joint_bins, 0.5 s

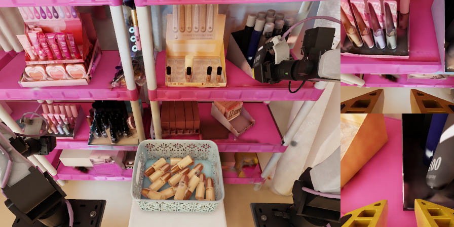R joints -10 89 49 4 -35 -22, 421 -270 344, 75 45 -49, 50 -86 -3, 27. L joints 50 130 36 41 36 38, 304 504 105, 76 0 -65, 0 -100 0, 26. Camera -168 -4 740, 70 4 -71, 3 -100 -3

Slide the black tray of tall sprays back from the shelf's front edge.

133 139 132 138 132 132 77 128 128 128 128 128 128 69
